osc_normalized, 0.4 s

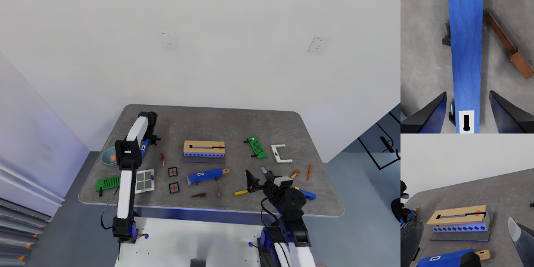R 226 -226 259, 90 41 -18, 32 -87 -39, 89. L 488 361 46, -2 34 -94, -3 -94 -34, 45. Camera -105 -5 890, 64 3 -77, 5 -100 1

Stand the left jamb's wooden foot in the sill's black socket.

[0.000, 0.000, 0.000, 0.000, 0.000, 0.000, -1.00, -0.001, 0.026, -0.081, 0.000, 0.000, 0.000, 0.00]
